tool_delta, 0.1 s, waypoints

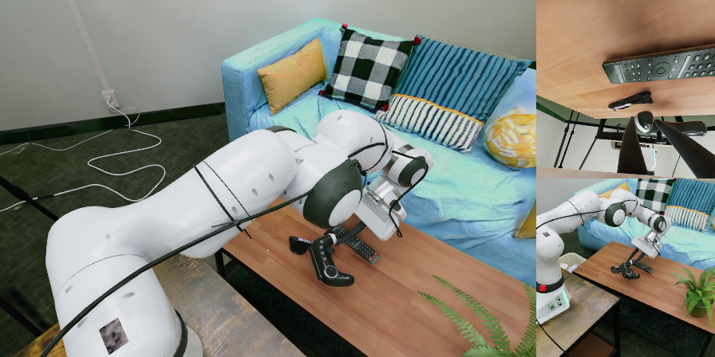R 198 740 490, -70 59 -40, 51 3 -86, 38. Camera 808, 1 71 71, 100 -1 0

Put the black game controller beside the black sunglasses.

R505458511530500525493
